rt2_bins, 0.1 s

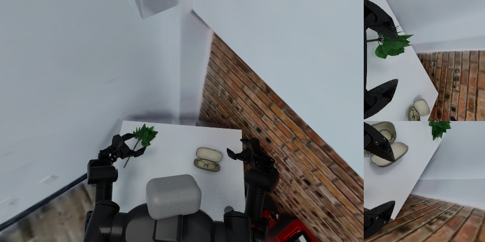R 466 -309 168, 63 46 -63, 60 -80 2, 92. L 448 216 157, 63 -59 -50, -67 -74 3, 92. Camera 33 -28 1309, 44 2 -90, 7 -100 2

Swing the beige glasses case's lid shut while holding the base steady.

0 127 129 126 128 128 136 0 125 117 124 126 126 117 0
